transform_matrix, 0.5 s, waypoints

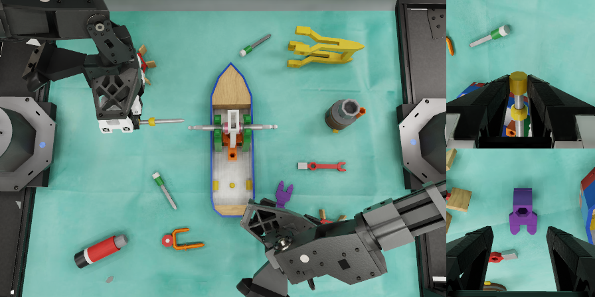R -147 -110 63, 25 -11 -96, 36 93 -2, 43. L 21 169 147, -39 2 -92, 92 7 -39, 13. Camera -133 2 687, 19 1 -98, 1 -100 -1
right matrix: -0.899 0.360 0.247 -0.147 0.342 0.933 -0.114 -0.110 -0.272 -0.018 -0.962 0.063; gripper: 0.043
left matrix: -0.056 0.918 -0.394 0.021 0.998 0.068 0.017 0.169 0.042 -0.392 -0.919 0.147; gripper: 0.013

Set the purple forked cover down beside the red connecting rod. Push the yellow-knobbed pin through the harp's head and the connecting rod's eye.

right matrix: -0.899 0.362 0.247 -0.148 0.348 0.932 -0.099 -0.105 -0.267 -0.003 -0.964 0.068; gripper: 0.044
left matrix: -0.056 0.917 -0.394 0.021 0.997 0.069 0.018 0.169 0.043 -0.392 -0.919 0.147; gripper: 0.000
